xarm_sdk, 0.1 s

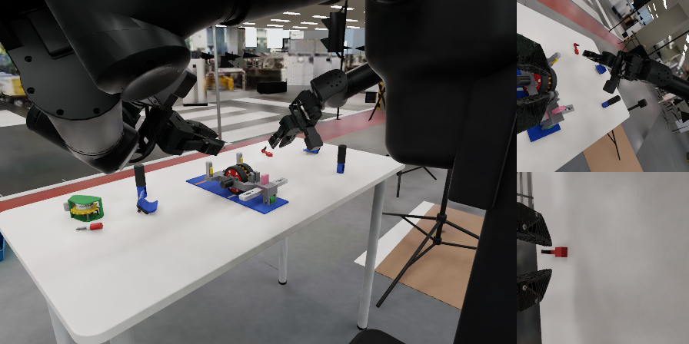R 591 -304 58, 69 -17 -70, 23 97 -1, 31. L 363 164 207, 15 -93 -33, -88 2 -47, 23. Camera -232 644 403, 65 -68 -34, -72 -70 0
right.set_servo_cartesian([591.3, -304.4, 58.3, -178.9, 45.2, 167.4])
right.set_gripper_position(277)
left.set_servo_cartesian([362.8, 164.3, 206.9, -125.2, -55.1, -140.5])
left.set_gripper_position(211)

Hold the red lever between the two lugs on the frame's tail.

right.set_servo_cartesian([599.8, -311.2, 50.0, -178.8, 46.8, 166.9])
right.set_gripper_position(281)
left.set_servo_cartesian([362.8, 164.3, 206.8, -125.2, -55.2, -140.5])
left.set_gripper_position(223)
